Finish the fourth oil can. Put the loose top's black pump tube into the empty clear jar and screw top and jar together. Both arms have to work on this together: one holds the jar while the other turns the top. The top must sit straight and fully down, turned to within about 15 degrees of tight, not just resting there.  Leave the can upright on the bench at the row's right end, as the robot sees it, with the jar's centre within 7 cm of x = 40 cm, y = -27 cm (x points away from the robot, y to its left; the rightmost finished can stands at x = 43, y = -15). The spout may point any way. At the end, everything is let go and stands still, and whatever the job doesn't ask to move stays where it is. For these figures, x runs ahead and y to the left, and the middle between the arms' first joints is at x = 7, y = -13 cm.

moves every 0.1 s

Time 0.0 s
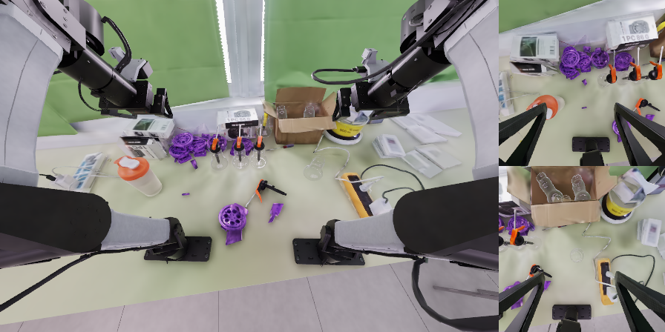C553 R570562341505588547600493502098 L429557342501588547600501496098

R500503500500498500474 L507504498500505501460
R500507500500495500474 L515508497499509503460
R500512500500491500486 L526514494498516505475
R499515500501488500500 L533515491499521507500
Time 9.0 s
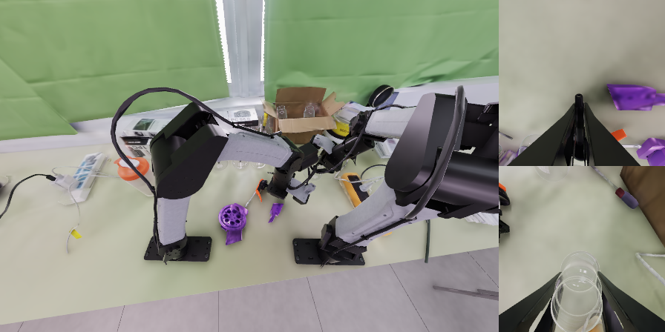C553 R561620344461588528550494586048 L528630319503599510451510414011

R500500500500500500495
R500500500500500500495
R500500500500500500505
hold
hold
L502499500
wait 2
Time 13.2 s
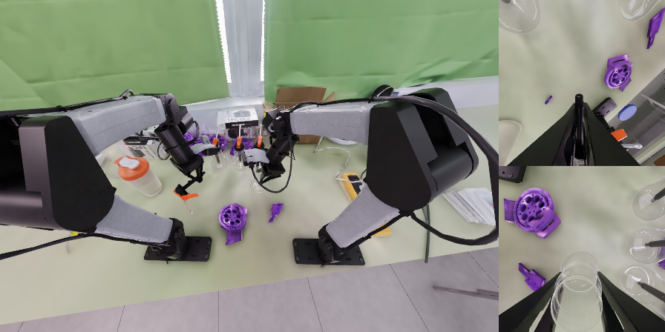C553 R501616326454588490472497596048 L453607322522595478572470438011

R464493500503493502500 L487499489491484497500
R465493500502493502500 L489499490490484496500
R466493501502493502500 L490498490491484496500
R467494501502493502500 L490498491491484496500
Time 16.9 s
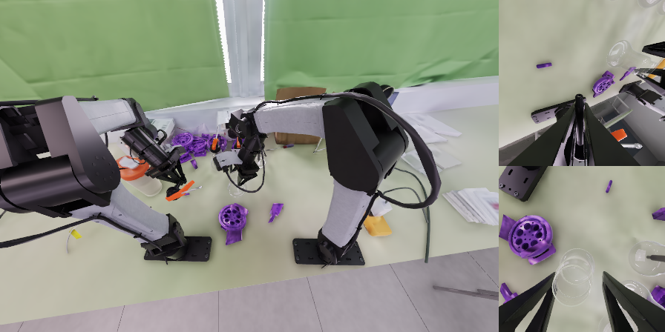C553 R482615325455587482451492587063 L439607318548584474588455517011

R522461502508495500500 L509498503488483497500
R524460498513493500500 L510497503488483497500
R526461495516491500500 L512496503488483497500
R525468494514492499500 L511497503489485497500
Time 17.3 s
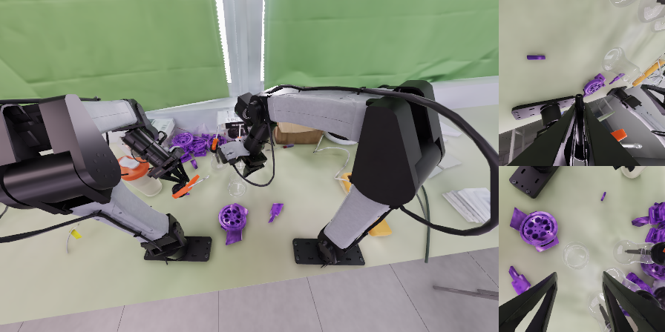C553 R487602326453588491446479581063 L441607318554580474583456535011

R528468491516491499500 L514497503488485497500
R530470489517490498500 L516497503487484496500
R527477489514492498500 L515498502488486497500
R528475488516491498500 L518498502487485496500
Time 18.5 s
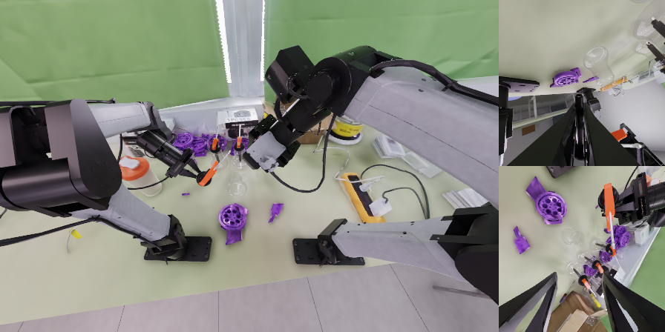C553 R500576315447583519429444542063 L457603317569569478557468576011

R481494498519492501500 L527494508492485498500
R482500505517495501500 L522495509493486498500
R484502509515498501500 L518497509494488498500
R490499510512500501500 L513498508496491498500
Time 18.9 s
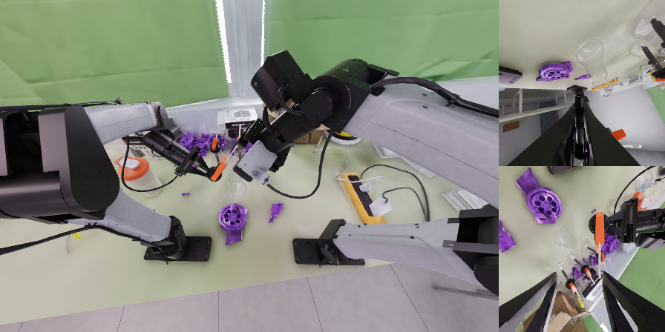C553 R494576313444580524425440528063 L463602317572567481547473584011

R491498509511500502500 L512499507497493498500
R493498508511499502500 L511498506497493498500
R492499506511498502500 L512498506498494498500
R492498505512498502500 L511498506498494498500
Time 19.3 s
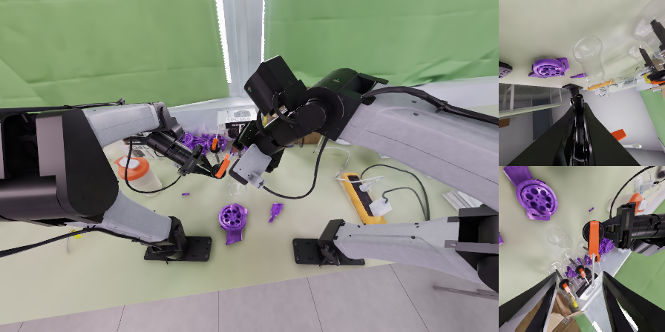C553 R491577314443578528425438521063 L466601317574566483542476588011

R492497505512498503500 L511498506498494498500
R492496505512498503500 L511498505498494498500
R494496506510500503500 L510498505499495498500
R497495506508501502500 L507499505500496499500
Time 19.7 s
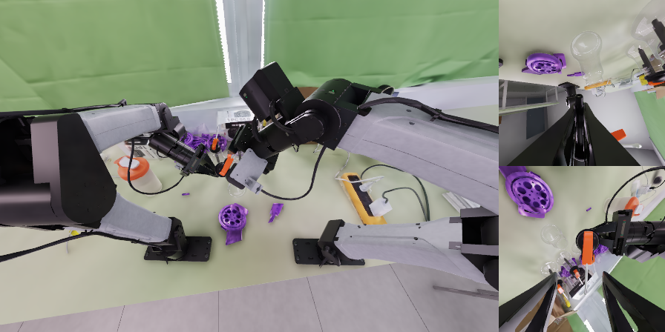C553 R489578314441575531425436514063 L468601317575565484537479590011

R499495506506502502500 L505500505
R501496505505502502500 L504500505
R501496504505502502500 L504500504
R502497504504501502500 L503500504
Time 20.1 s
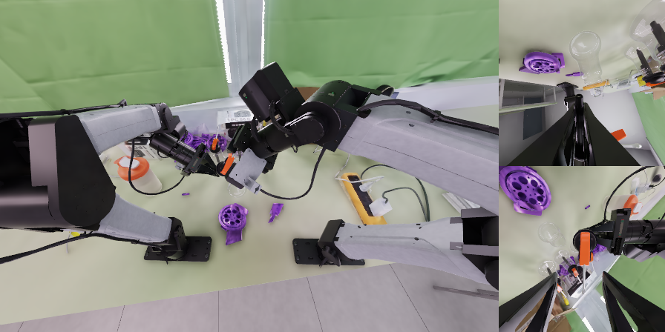C553 R488577315441574533425435513063 L469601318575565486535479591011

R501497503503501501500 L503500504
R501498502 L502500503
R501499502
hold
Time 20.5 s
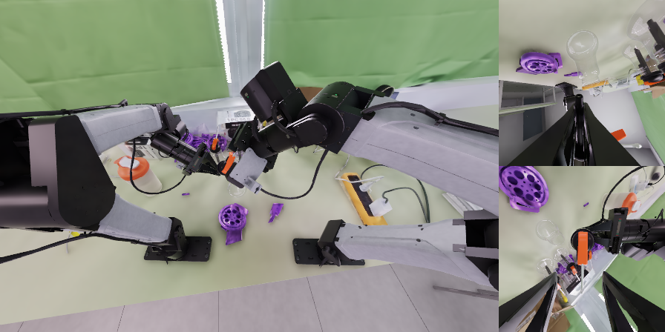C553 R489576315441572535426434511063 L469601319575564487535478591011

hold
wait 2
R494507503500501501495
R489512506500501501495
R485515507500501501490
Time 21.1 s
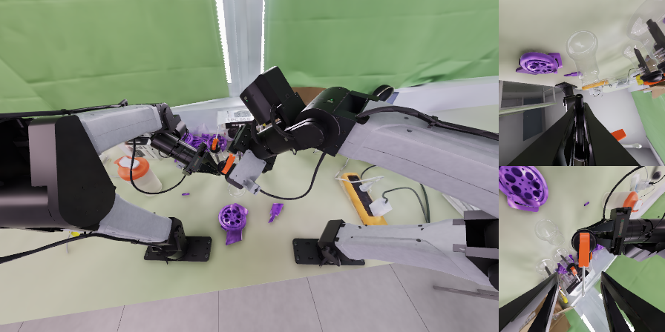C553 R488578316441572536426434511057 L469601319576564487535478591011

R486510506499501501490
R487510507499501501490
R489509506499502501490
R490510506499501501490
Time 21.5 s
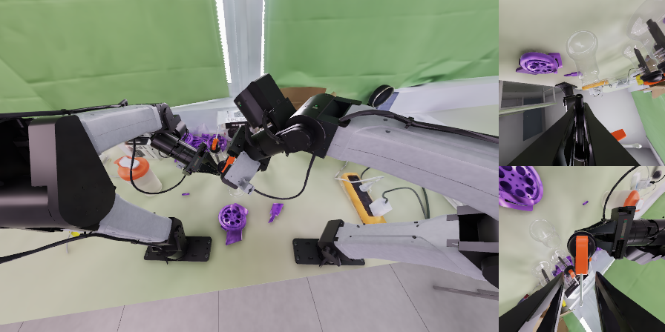C553 R485581317440571536426433510042 L469601319576564487535478591011

R490511505498501501494
R490510505
R490510505
R490510504
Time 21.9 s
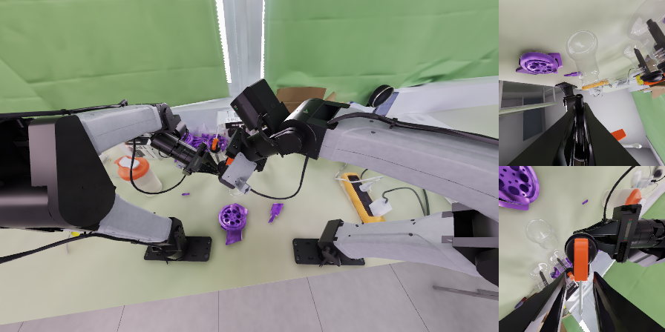C553 R483583319440571536427433510038 L469601319576564487535478591011

R492509503
R494507502
R495505500
R496505500
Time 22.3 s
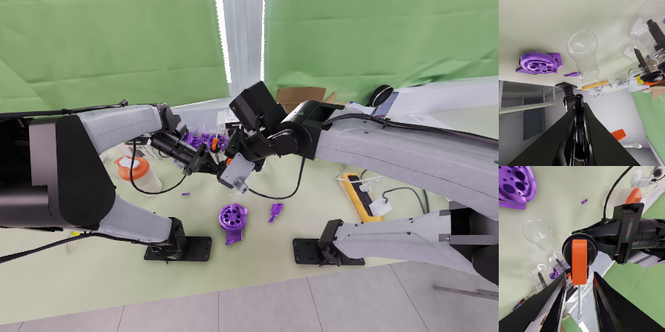C553 R482584320440571537427432510038 L469601319576564487535478591011

R496506500
R497506499
R497505499
R498503499
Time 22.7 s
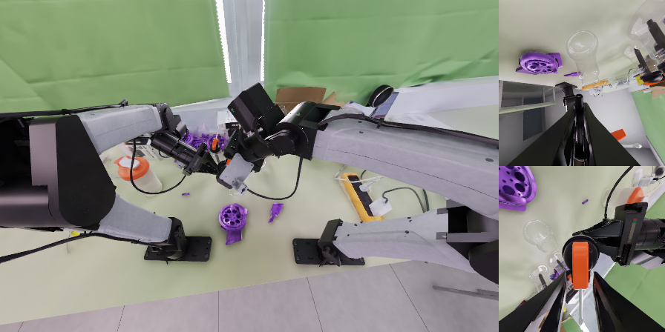C553 R482585320440572536427433512038 L469601319576564487535478591011

hold
hold
hold
hold
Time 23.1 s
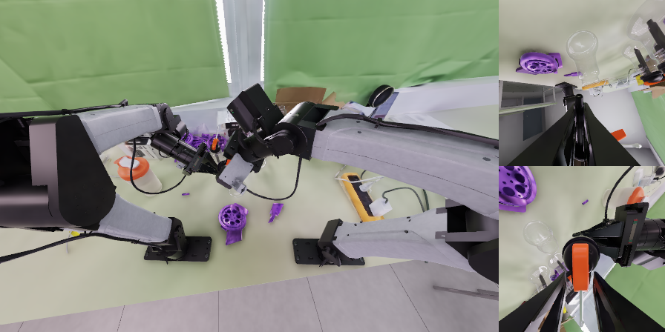C553 R481585320440572536427433512038 L469601319576564487535478591011

R500499499500500500461
R500499500500500500461
R500500500500500500485
R500500500500500500485
R500500500500500499485
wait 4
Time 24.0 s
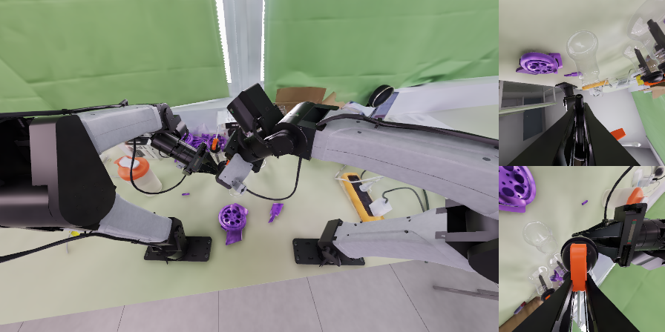C553 R481585320440572536427433512015 L469601319575564486535478591011

L499500500500500500540
L500500500500500500540
R501498500 L500500500500500500540
R501494502 L500500500500500500518
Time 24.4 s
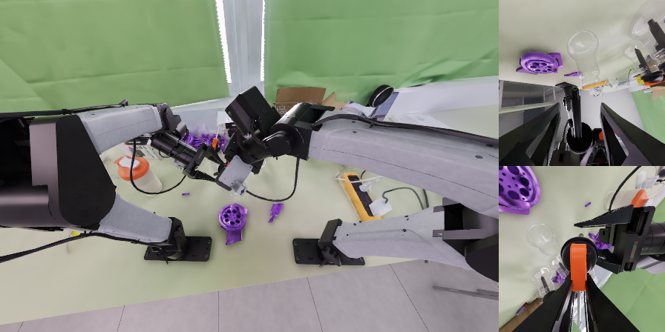C553 R481587319441573534426434513015 L469601319575564486535478591063

R500493502502501502490 L499500500500500500509
R500493502502501502490
R500493502
R500494501
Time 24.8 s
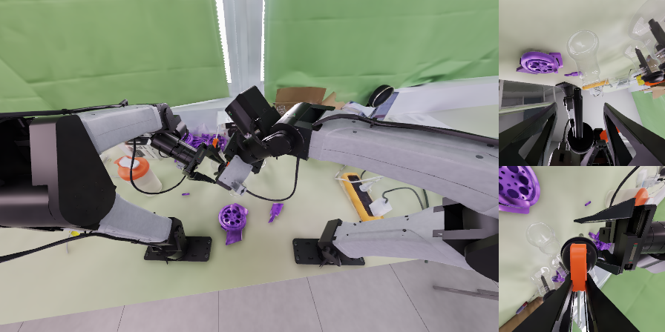C553 R481587319442573535426434513015 L469601318575564486535478591067

R501494502499500499490 L500505502498497498500
R502494504497500495490 L500509503495494497500
R505496507493500490490 L500517505491489494500
R507505507490500484490 L499524506488485493500
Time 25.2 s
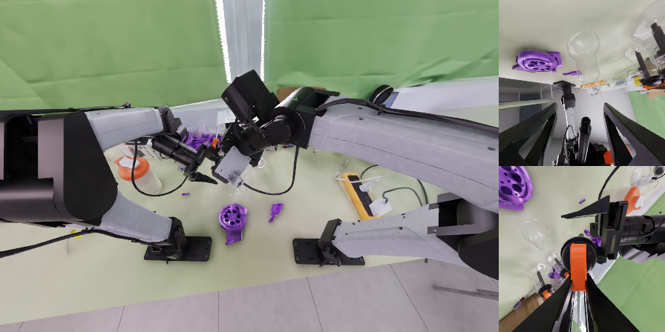C553 R480580321442574535425435514015 L469603319578561486530482594067

R512513506487499479490 L500527508487483492500
R515517502485498477490 L501526510488482491500
R517516501484498476490 L506525511489483492500
R519515500484499475490 L510525511490484492500
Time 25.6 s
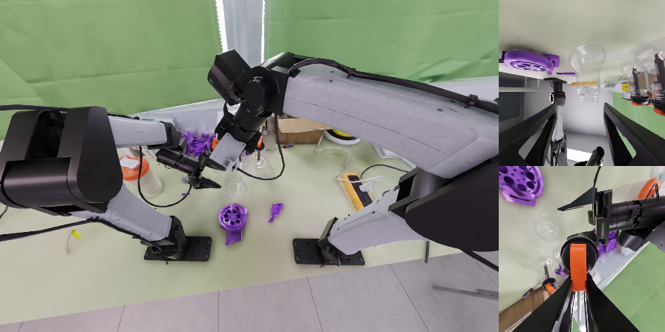C553 R480579326455585527416449520015 L470611319585553491513495599067

R520516498484498476490 L517524510494488495500
R521517496485498477490 L520521508497492497500
R521517495486498479490 L521517507500495498500
R519516493489499484490 L513510508501496498500
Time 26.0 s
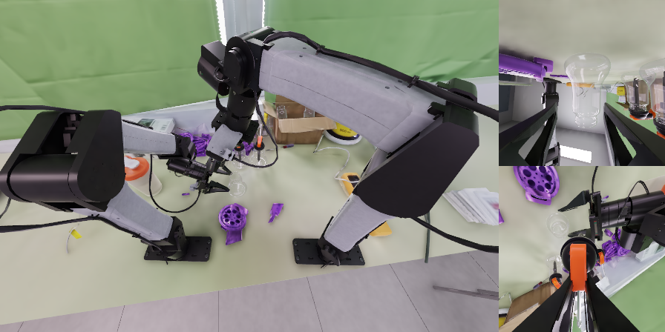C553 R482579328469593519410465524015 L476618319586550494507500600067

R517515493490499486490 L511508508502496499500
R516515494490499487490 L510506506502497499500
R513513497491498487490 L512507502
R512514498491498488490 L510506502
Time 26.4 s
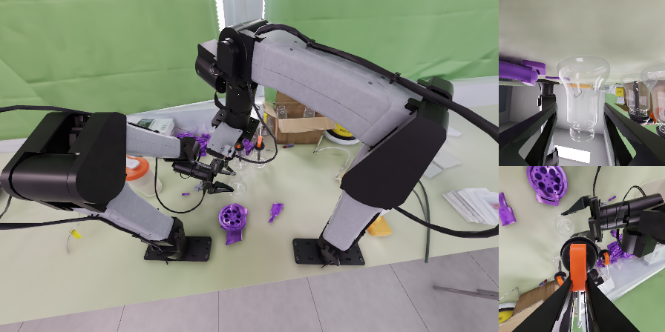C553 R483579328475595516408471525015 L479620320586550495506500600067

R512515496491498488490 L509505502
R513514496491499488490 L509504502
R512513496492499489490 L509504501
R512513496492499490490 L508503502
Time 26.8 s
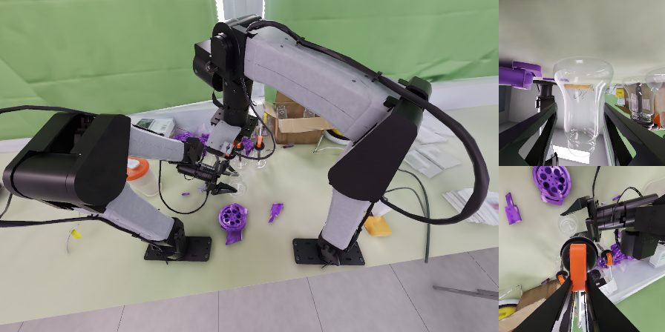C553 R484579328479597513406476526015 L482622320587550495505501600067

R511514495493499491490 L505501502
R511514495493498492490 L502500502
R510514495494498492490
R509513496494498493490
